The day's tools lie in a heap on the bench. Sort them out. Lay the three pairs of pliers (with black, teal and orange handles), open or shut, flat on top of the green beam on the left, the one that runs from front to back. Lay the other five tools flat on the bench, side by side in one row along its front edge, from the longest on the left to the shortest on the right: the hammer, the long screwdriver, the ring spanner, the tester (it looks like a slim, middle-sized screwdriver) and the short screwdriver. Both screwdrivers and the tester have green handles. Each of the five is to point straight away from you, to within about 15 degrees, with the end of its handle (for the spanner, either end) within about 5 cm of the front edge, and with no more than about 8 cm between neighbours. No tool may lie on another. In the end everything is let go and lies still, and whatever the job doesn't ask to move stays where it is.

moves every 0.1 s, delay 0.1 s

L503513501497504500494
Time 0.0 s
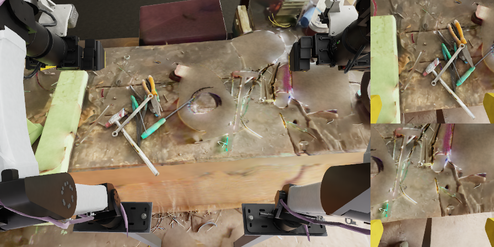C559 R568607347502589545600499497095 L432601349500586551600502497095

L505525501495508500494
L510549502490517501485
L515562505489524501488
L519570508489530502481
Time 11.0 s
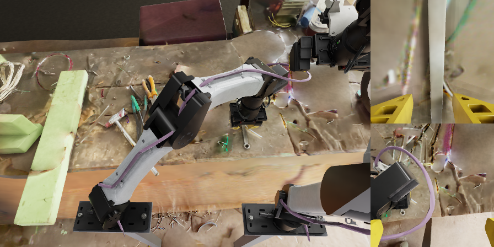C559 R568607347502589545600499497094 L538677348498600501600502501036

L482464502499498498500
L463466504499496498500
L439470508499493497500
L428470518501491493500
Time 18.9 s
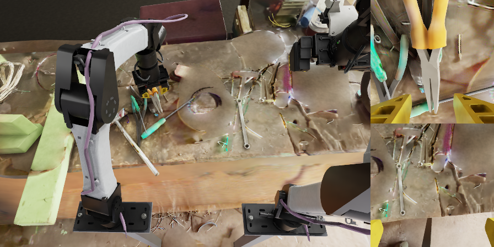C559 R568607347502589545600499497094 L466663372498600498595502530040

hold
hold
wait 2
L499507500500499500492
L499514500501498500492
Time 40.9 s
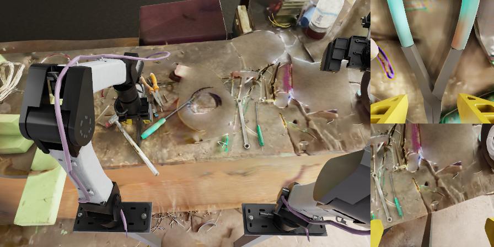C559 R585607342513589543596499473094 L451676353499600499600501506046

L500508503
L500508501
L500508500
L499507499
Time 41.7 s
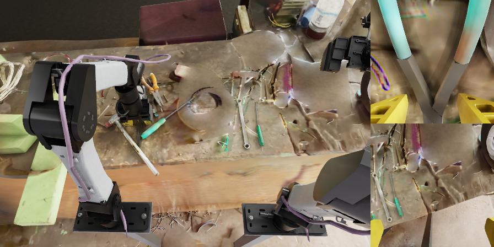C559 R585607342513589543596499473094 L451678354499600499600502506037

L500500500500500500473
L500500499500500500473
L500500499500500500473
L500494499
L500487500
L501479504
L502470510
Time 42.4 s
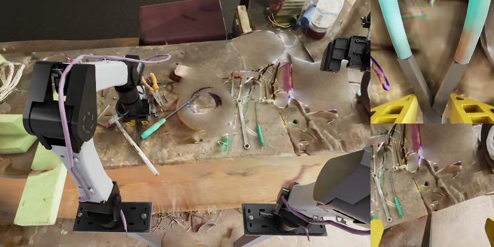C559 R585607342513589543596499473094 L451678354498600498600502506028

L502465516
L503464519
L502474513
L501483505
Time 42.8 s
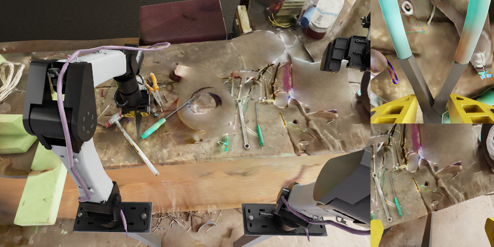C559 R585607342513589543596499473094 L452671359499600500600501506028

L501491500
L501492500
L501492503
L501491505
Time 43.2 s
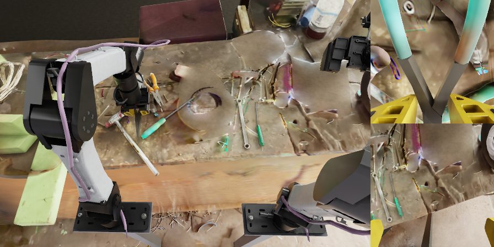C559 R585607342513589543596499473094 L452669358498600498600502506028

L501492505
L501493505
L501496502
L500497501
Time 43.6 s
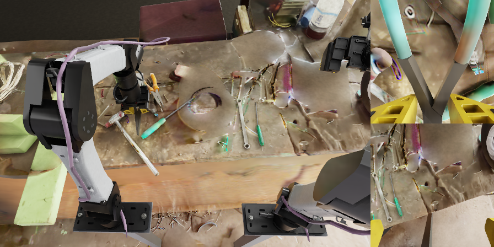C559 R585607342513589543596499473094 L452668359498600499600502506028

L500498501
L501498501
L501498501
L500498501
L500498501
L500498501
L500498501
L500498501
L500498501
L501498501
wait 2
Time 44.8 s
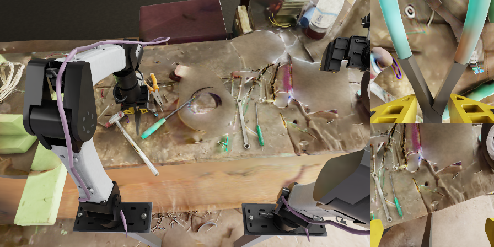C559 R585607342513589543596499473094 L452668359498600499600502506028

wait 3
L488499495
L477497491500501501490
L455495480499501502490
L439497469497502504490
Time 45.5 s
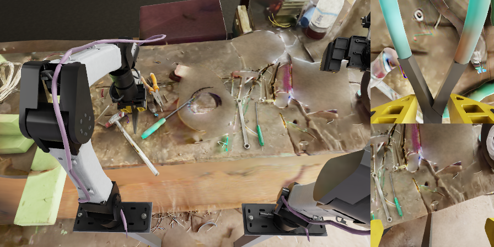C559 R585607342513589543596499473094 L448665359499600501600501507028

L429499462496504505490
L426499460495506506490
L427499459495508506490
L428499459494509505490
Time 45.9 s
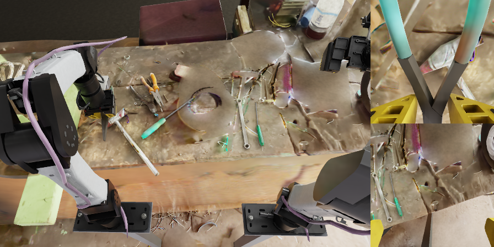C559 R585607342513589543596499473094 L424662351494600502599506511028

L432501461494510504490
L435502463494510504490
L445507468495510503490
L451511474496510503490
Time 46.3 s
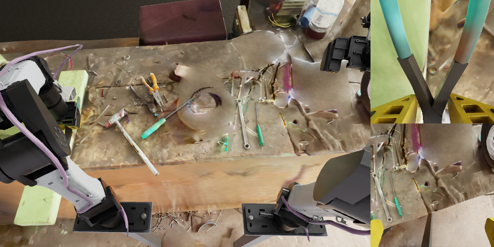C559 R585607342513589543596499473094 L400660339488599499599512510028

L469520487498509501490
L483528496498508500490
L495528501498507499490
L501525500498505497490
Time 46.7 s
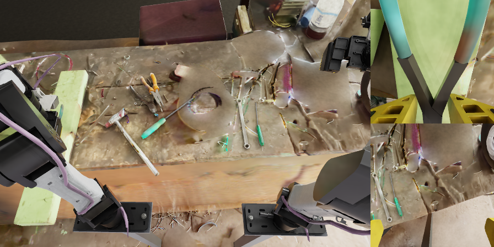C559 R585607342513589543596499473094 L388662334484599499599516506028

L503518499498503497490
L503515500498502498490
L504515499498502497490
L504515498498501497490
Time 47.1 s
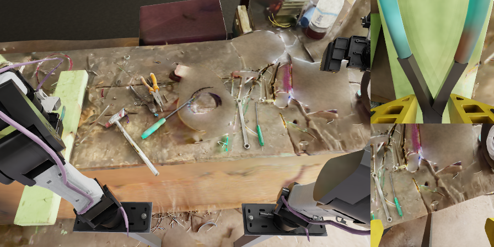C559 R585607342513589543596499473094 L388663335484599499599516503028

L504514498498501497521
L503509499499501498521
L501503500500500499519
L502503499
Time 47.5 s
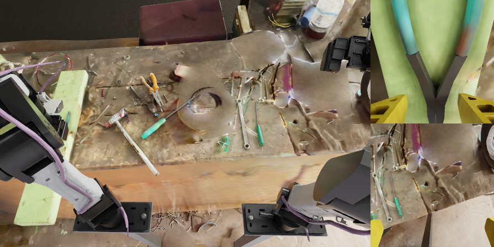C559 R585607342513589543596499473094 L388666334485599498599515502047

L503503498
L503503498
L503502498
L503502498
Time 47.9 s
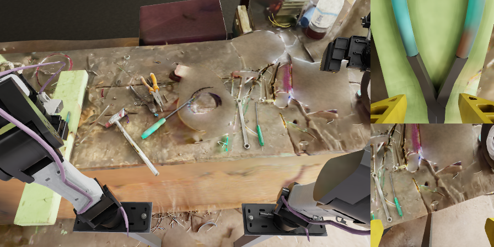C559 R585607342513589543596499473094 L388667335485599498599515502048

L502501498
L502500498
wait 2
L502490499
L503481500
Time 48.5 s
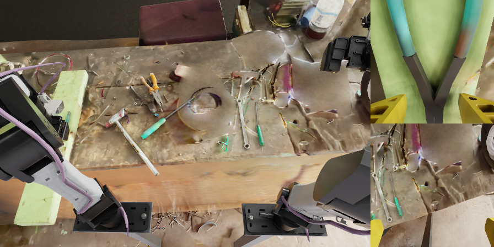C559 R585607342513589543596499473094 L389667334486599498599514502048

L503471501
L502462505
L515461515502498502500
L529465522501496501500
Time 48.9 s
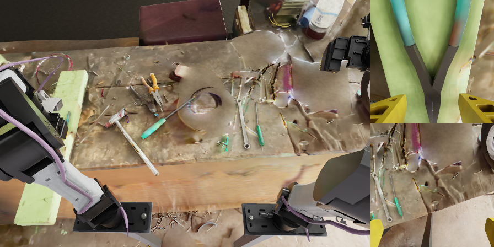C559 R585607342513589543596499473094 L390662334487599496599513502048

L548475533499493499500
L558483538498489498500
L562491542498485497506
L563498542497482496506
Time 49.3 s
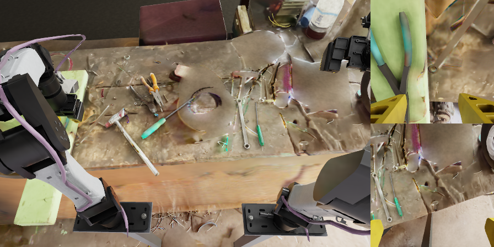C559 R585607342513589543596499473094 L406655346489599496599511501049

L563500542497480496505
L562499544497480496500
L563498545498480496500
L564498544497481496500
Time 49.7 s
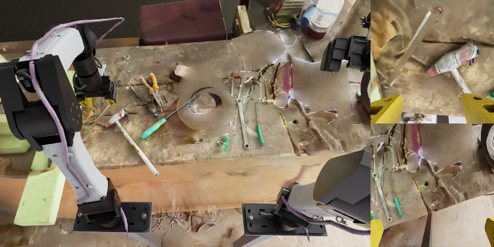C559 R585607342513589543596499473094 L427657361494599491599507511055

L564498541497481496505
L564499540496482496505
L559502538496483496500
L554504536496484496500
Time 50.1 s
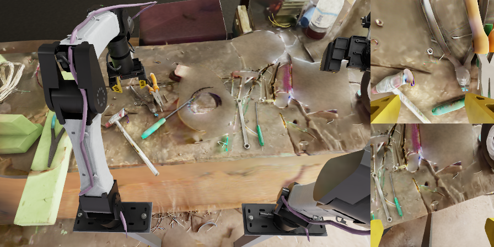C559 R585607342513589543596499473094 L449658377500599490597502524060

L536510526496487498500
L520514517496490499500
L507510504496493501500
L502503500497495501500
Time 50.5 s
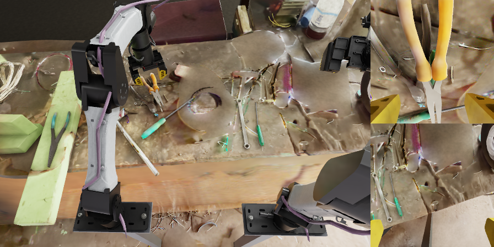C559 R585607342513589543596499473094 L462663387505599488595500533060

L500497499499497501500
L499496501
L499497501
L499496501
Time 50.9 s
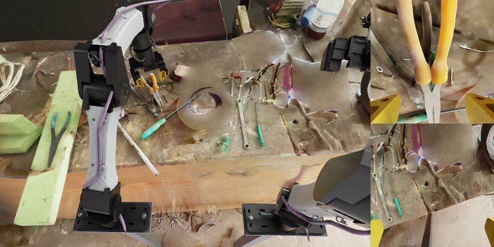C559 R585607342513589543596499473094 L462664386505599486594500535060

L499497501
L499499501
L499501500
L498502499
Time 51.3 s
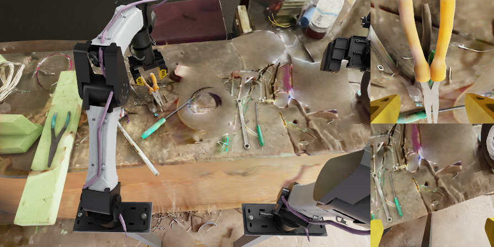C559 R585607342513589543596499473094 L462662387505599487593500536060

L499502500
hold
hold
hold
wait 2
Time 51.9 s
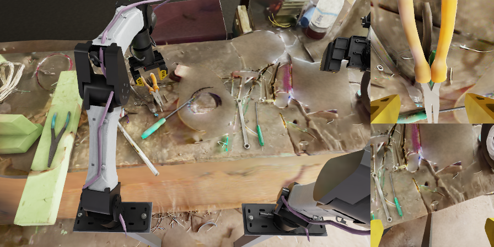C559 R585607342513589543596499473094 L462663387505599486593501536060

L500506499
L500514498
L500523497
L501527498
L502522502503500500500
L503516505505500500500
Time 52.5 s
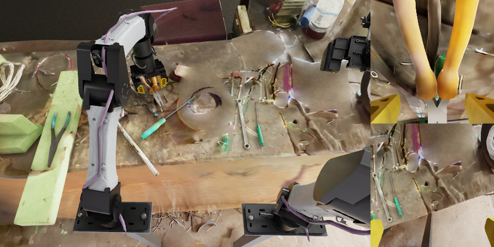C559 R585607342513589543596499473094 L462671384504598481593503536060

L503507507506500500500
L503503505504500500500
L502498505504500500500
L502497504503500500500
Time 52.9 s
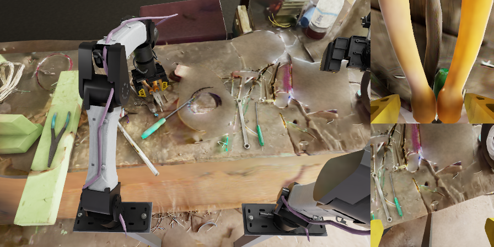C559 R585607342513589543596499473094 L462675384504598483593502537060

L502496503503500500500
L502496502
L502496502
L502496501
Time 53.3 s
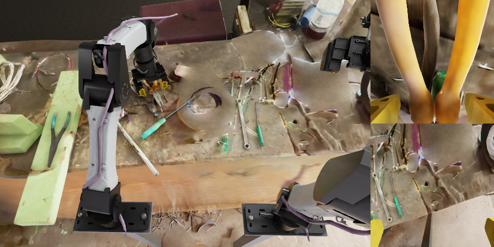C559 R585607342513589543596499473094 L462676385505599484593502537060

L501495500502501500460
L500495500501501500460
L499495500501500500460
L500495500501501500462
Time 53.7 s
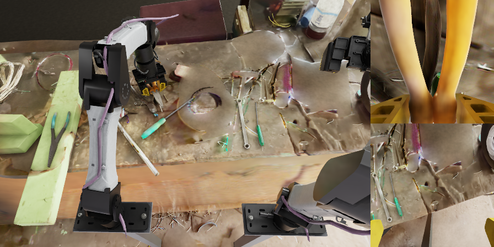C559 R585607342513589543596499473094 L462676385504599485593502537039

L500495500501501499462
L500495500501500499462
L500489500
L500483500
